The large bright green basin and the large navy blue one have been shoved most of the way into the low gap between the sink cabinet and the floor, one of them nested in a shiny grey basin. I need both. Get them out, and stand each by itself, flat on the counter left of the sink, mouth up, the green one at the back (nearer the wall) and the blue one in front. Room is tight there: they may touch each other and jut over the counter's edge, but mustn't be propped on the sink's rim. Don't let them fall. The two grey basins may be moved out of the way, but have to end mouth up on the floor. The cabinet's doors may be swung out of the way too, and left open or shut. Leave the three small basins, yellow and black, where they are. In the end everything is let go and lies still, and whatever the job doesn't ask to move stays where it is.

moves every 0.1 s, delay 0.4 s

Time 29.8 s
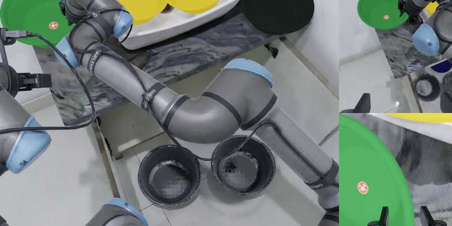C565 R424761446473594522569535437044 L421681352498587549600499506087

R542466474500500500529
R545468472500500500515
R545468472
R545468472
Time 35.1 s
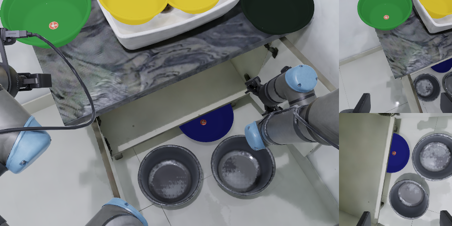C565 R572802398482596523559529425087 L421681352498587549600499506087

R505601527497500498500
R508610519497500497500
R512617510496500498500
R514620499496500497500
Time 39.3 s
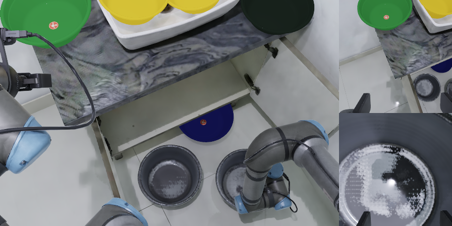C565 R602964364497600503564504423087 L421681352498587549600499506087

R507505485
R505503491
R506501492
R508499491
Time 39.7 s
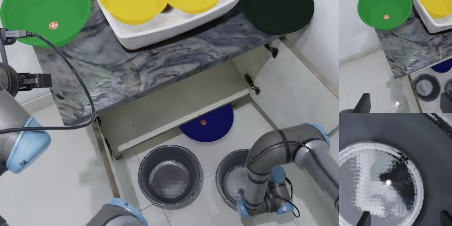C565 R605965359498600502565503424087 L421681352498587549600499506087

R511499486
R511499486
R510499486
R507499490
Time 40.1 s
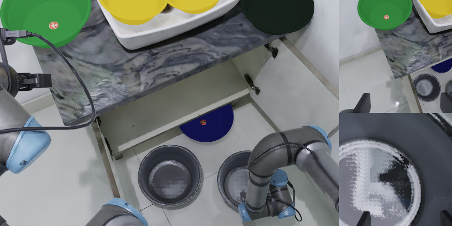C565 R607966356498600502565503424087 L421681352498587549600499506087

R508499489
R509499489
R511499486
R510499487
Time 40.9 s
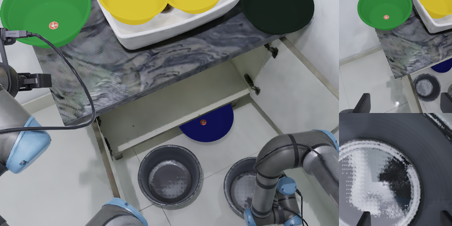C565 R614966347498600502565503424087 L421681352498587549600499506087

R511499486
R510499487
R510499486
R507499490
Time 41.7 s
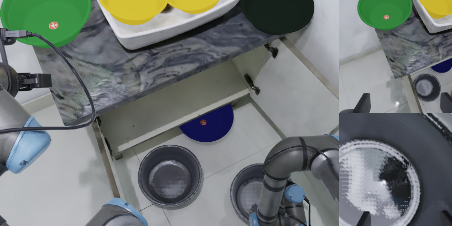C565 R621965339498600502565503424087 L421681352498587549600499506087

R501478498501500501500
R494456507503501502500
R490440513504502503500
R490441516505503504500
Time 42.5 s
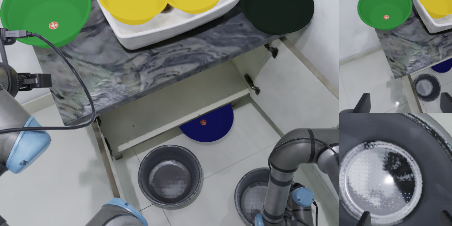C565 R622947337495600506563508423087 L421681352498587549600499506087

hold
hold
hold
R497501510501501500500
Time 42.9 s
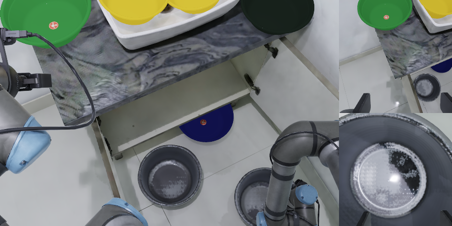C565 R622943338494600507563510423087 L421681352498587549600499506087

R489505536505503500500
R475509571510506500500
R457509603514509502500
R436506619516511505500
R418499624517512508500
R405491617516511511500
R403485598514509512500
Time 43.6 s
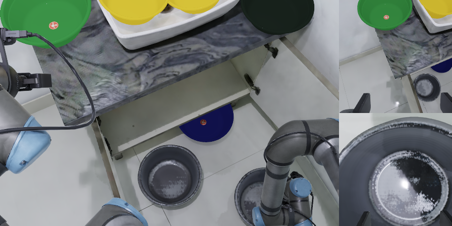C565 R616945355494599516559516421087 L421681352498587549600499506087

R414483574511507512500
R441487545507505508500
R474495519502502504500
R494500504
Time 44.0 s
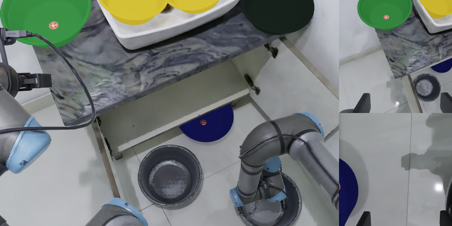C565 R580944402485591538542541419087 L421681352498587549600499506087

hold
hold
hold
R496504501500502500474
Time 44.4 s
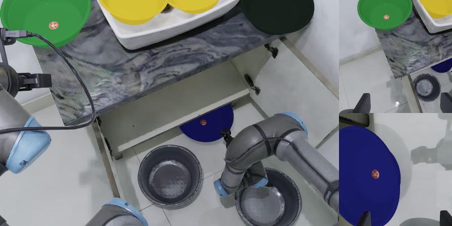C565 R565941413480588544535548420087 L421681352498587549600499506087

R493509503500504500474
R491513504499506500476
R491514503498506499493
R491513503498506499500
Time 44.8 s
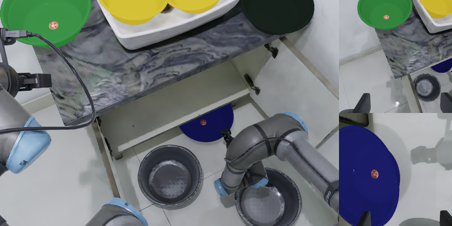C565 R565941413480588544535548420087 L421681352498587549600499506087

R493511502499505499500
R493511502499505500500
R492512502499505500500
R491514503499505500500
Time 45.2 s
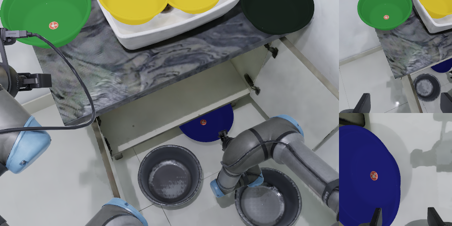C565 R561945414484589544530547417062 L421681352498587549600499506087

R492514503499505500500
R492514503498506500500
R491514503498506499500
R493511502499505499500
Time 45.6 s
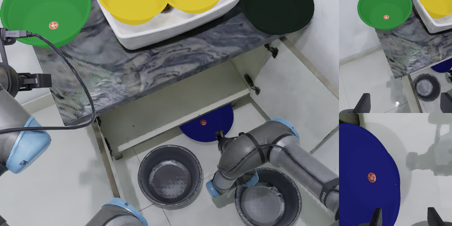C565 R559949415487589544525546415062 L421681352498587549600499506087

R494511502499503499500
R496512503499503500500
R495515505499503500500
R495515504500504500500
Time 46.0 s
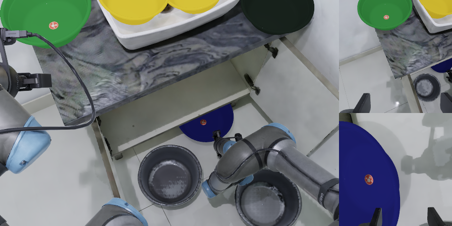C565 R555953417490590543519544412062 L421681352498587549600499506087

R495514504499504500500
R495512503499503500500
R496511503499503500500
R498510502
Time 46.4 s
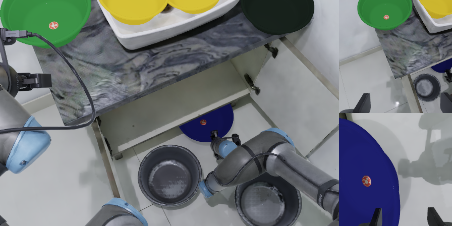C565 R553958419492590543516543411062 L421681352498587549600499506087

R500510503
R501509503
R501509502
R501508501
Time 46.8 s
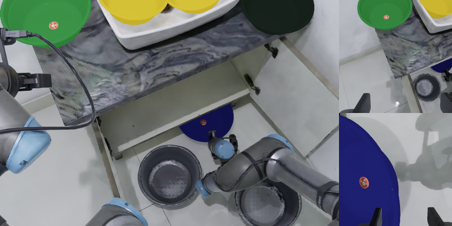C565 R551962420494590542512543410062 L421681352498587549600499506087

R501507501
R501506501
R500506501
R500505501
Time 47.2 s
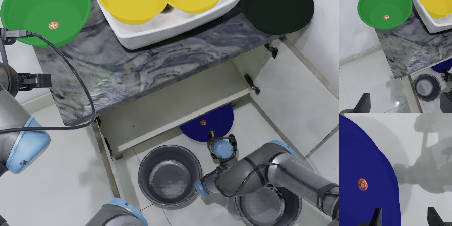C565 R551965421494590542512543410062 L421681352498587549600499506087

R501505501
R501504500
R501504500
R501504500
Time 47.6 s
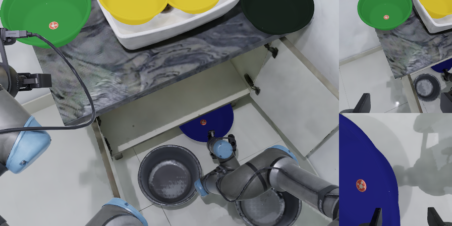C565 R551967422494590542512543410062 L421681352498587549600499506087

R501504500
R501504500
R501503500
R501501500500500500460
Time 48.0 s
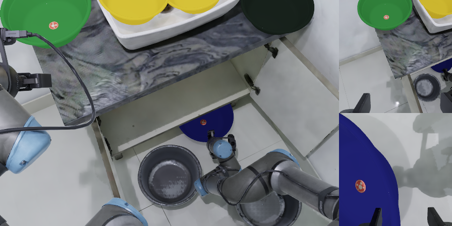C565 R551968423494590542512543410062 L421681352498587549600499506087

R501499499500500500460
R501498499500500500460
R499495501500500500460
R499495501500500500473
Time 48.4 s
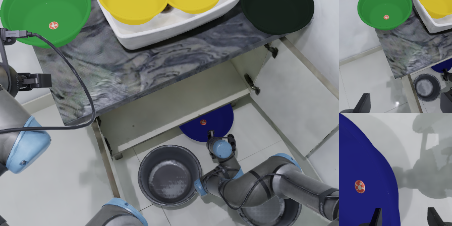C565 R551969423494590542512543410061 L421681352498587549600499506087

R499495501500500500482
R499496502500500500484
R499497502501500500484
R499498502501500500484
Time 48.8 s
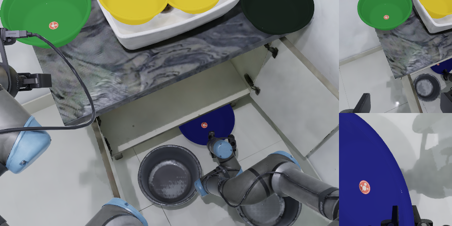C565 R551968422494591542512542410018 L421681352498587549600499506087

R499499502
hold
hold
hold
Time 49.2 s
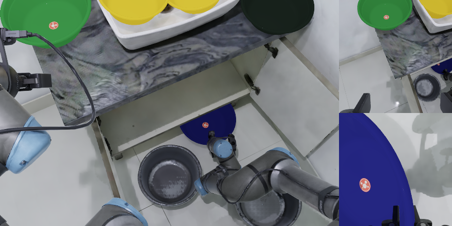C565 R551967423494591542512542410017 L421681352498587549600499506087

hold
hold
hold
hold
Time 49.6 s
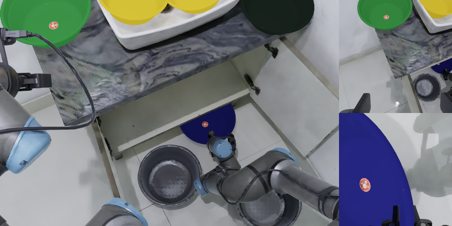C565 R551967423494590542512543410017 L421681352498587549600499506087

R503495494498499500490
R506491488497499499490
R510485482496499499490
R509481483496500499490
R513477477495500498490
R514474475494499498490
R517470470494499498490
R517467468493498499490
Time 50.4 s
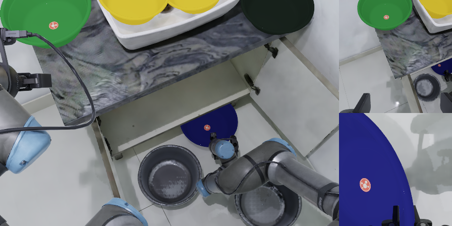C565 R554964418495592539514539409017 L421681352498587549600499506087

R519464464493498499490
R520462463492498500490
R521461461492498499490
R521461461492498499490
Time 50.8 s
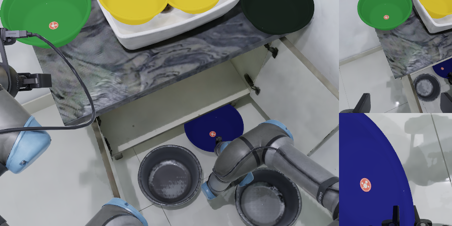C565 R561954405498595530516530406017 L421681352498587549600499506087

R519459463493496499490
R518458464493496500490
R513453469495494500490
R510451472497492500490
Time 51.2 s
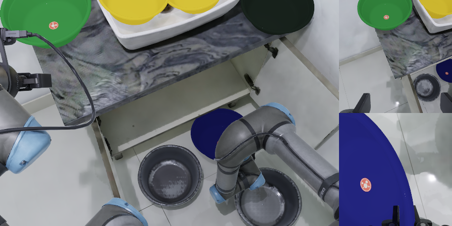C565 R568942393499598521518521404017 L421681352498587549600499506087

R504444478500489500490
R500441481501487501490
R495437485503485502490
R493437486504484502490
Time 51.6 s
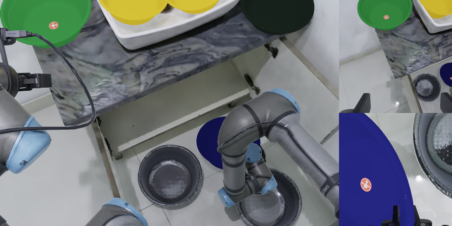C565 R575927379499599513524513404017 L421681352498587549600499506087

R489437488504484502490
R485437488504485502490
R479438490505485504490
R476439489506485504490
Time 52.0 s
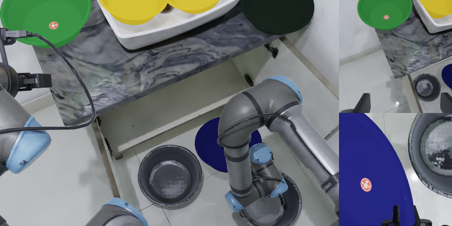C565 R575906372496599514540515410017 L421681352498587549600499506087

R473440491506485505490
R472440490506485505490
R471440491505485505490
R472440490505485505490
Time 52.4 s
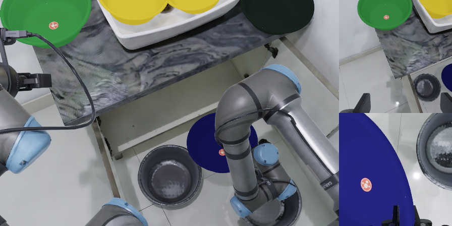C565 R569881367488597519558522422017 L421681352498587549600499506087

R473439490504486504490
R474439489504487503490
R475438489503488502490
R477439488502488502490
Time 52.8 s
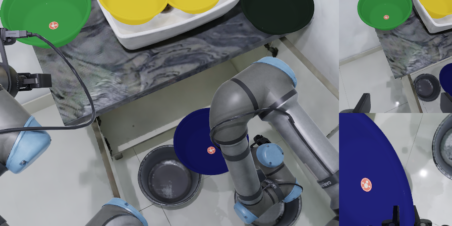C565 R559860363479595522570530435017 L421681352498587549600499506087

R479438488500489501490
R480438487500489500490
R480437488500490500490
R480438487500490501490
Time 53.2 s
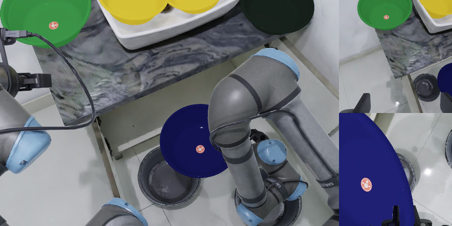C565 R552841359473594522577535447017 L421681352498587549600499506087

R480438488500490501490
R480438487500490501490
R480437488501491500490
R479437490500492501490
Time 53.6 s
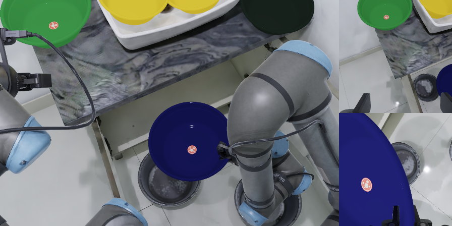C565 R545819354470594518584535458017 L421681352498587549600499506087

R479438493501493501490
R478437495500495502490
R478437497501496501490
R478437499
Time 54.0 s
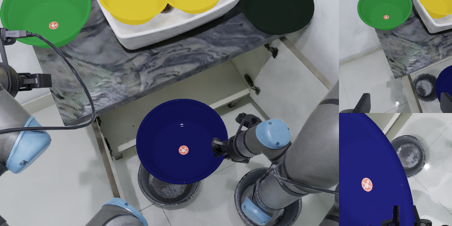C565 R538797349468594514588535468017 L421681352498587549600499506087

R475440503501498502490
R472443505
R466448510
R462451512500499502490
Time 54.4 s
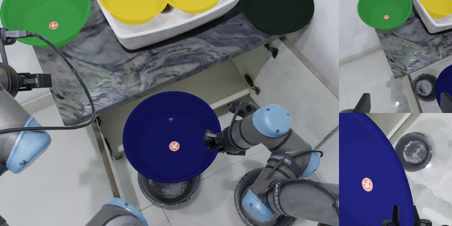C565 R530774347466593512590536474017 L421681352498587549600499506087

R457457517
R455461518501500502490
R457468518
R463472516501500502490
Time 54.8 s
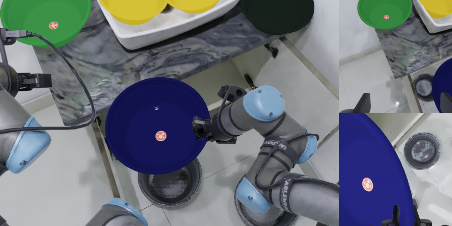C565 R517752350464593512589538475017 L421681352498587549600499506087

R473480512
R480485509
R490493504
R495497502
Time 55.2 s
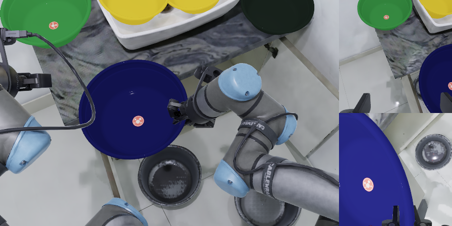C565 R503741355462592513589540476017 L421681352498587549600499506087

hold
hold
hold
hold
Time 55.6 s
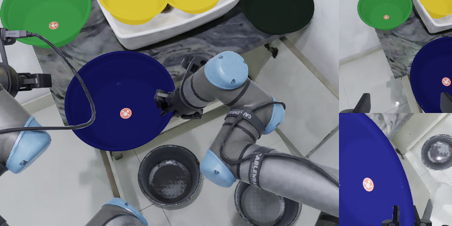C565 R497736358461591513588541476017 L421681352498587549600499506087

R495501504
R481505516
R462513533500500502490
R446524548
R439536556501500503490
R440545558
R447549554501500502490
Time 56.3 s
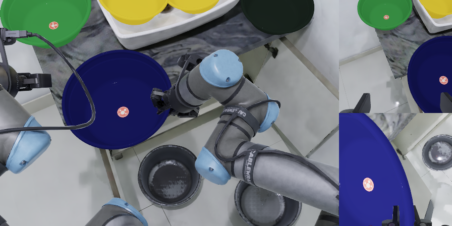C565 R492737361461591513588541476017 L421681352498587549600499506087

R459545544
R474533529
R489516513
R497504503
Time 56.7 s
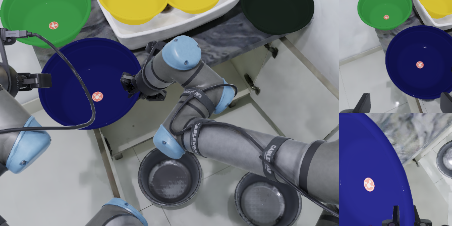C565 R471750380459590514587544476016 L421681352498587549600499506087

hold
hold
hold
R500500500
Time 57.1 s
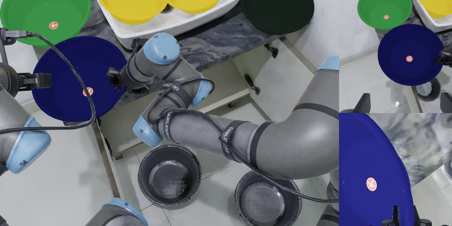C565 R462761389458590514587544476016 L421681352498587549600499506087

R500501500
R500502500
R500503500
R501505500
R501505500
R501506500
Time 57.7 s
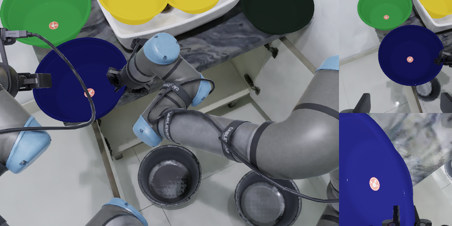C565 R462761389458590514587544477016 L421681352498587549600499506087

R500500500
R500500500
hold
hold
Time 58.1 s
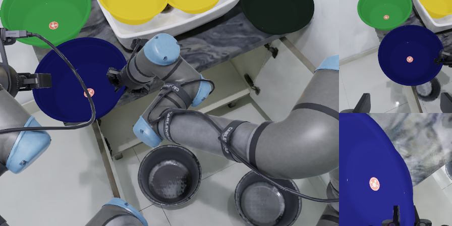C565 R461761389457589514586545477016 L421681352498587549600499506087

hold
R500501500501500501490
R500502500
R500503500
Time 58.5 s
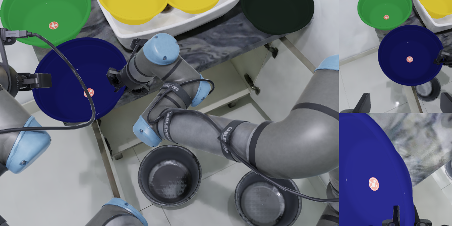C565 R461762389458590514587544477016 L421681352498587549600499506087

R501503500500500501490
R501505500
R501505500500500502490
R501505500
R501505500501500502490
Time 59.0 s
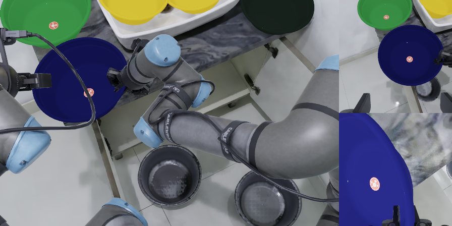C565 R461762390457589515586546477016 L421681352498587549600499506087

R501505500
R501505500
R501505500500500501490
R502506500
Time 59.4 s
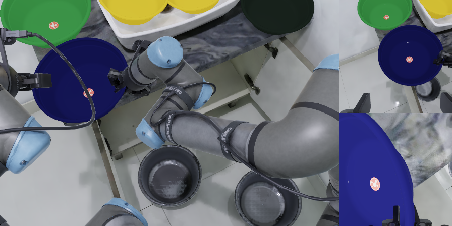C565 R461763390455588515585548477016 L421681352498587549600499506087

R502506500500500501490
R502505500500500501490
R501506500
R501506499501500501490
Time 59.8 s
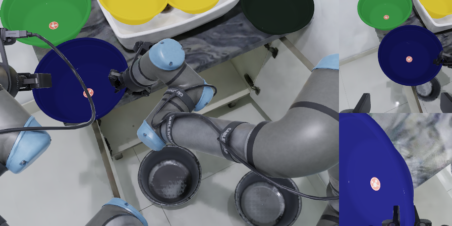C565 R461763390453587516584549478016 L421681352498587549600499506087

R501505499
R502505499501500501490
R501504500
R501504500
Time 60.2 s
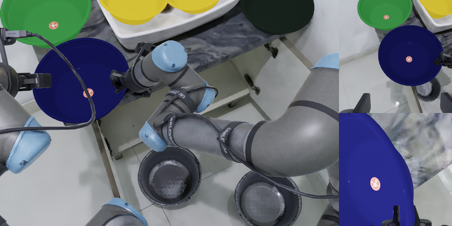C565 R461764390452586516583551478016 L421681352498587549600499506087

R501503500
R501502500
R501502500
R501502500
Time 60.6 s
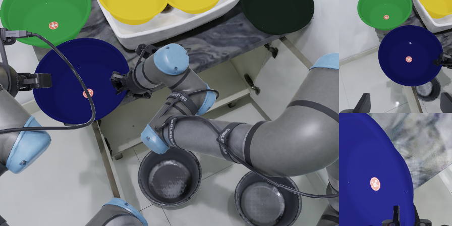C565 R462765389450585517583552479016 L421681352498587549600499506087

R501502500
R501502500
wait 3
R500501500500500500529
R500501500500500500529
R500500500500500500529
R500499500500500500517
hold
hold
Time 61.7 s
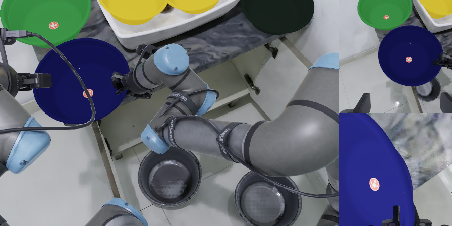C565 R462766390451585517583552478027 L421681352498587549600499506087

R504489499
R509480497
R517468495
R521463495
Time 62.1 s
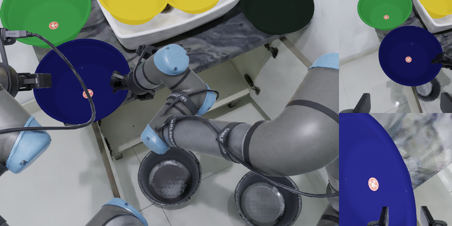C565 R462766389451586517583552478045 L421681352498587549600499506087

R527456497500500501540
R529453499500500501540
R534450502500500501540
R536449503500500501528
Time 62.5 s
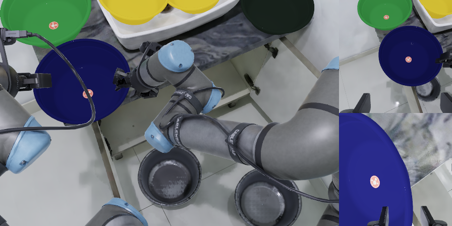C565 R466760388451586516583551478045 L421681352498587549600499506087

R539448505500500501515
R538447505
R534449505
R531453504
